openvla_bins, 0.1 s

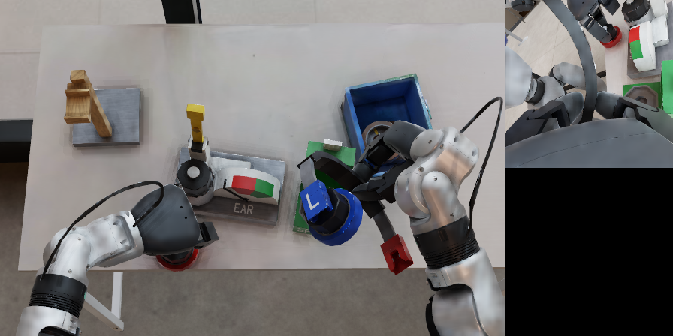R 134 29 919, -75 56 34, -2 -54 84, 9, tips -23 79 126, -23 96 123, -56 47 56. L -105 109 1015, -1 35 94, 98 -18 8, 43, tips 12 52 126, 11 102 132, 44 34 51. Camera 1029, 0 -34 -94

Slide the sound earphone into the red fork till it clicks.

124 128 120 136 116 127 0 128 128 128 128 128 128 128 128 128 130 127 122 118 131 126 64 128 128 128 128 128 128 128 128 128
